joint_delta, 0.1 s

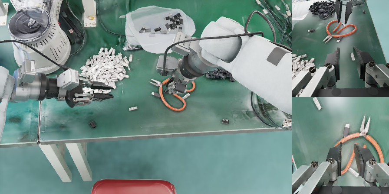R joints 42 63 -91 68 66 -36 -44, 620 -57 54, 14 31 -94, 95 -29 4, 21. L joints 10 -54 11 -60 -28 8 78, 601 100 86, 10 -89 -44, -99 -11 -1, 20. Camera 86 31 1068, 45 -2 -89, -5 -100 0

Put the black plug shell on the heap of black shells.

R498553464441505522461499 L466464517565510475532499
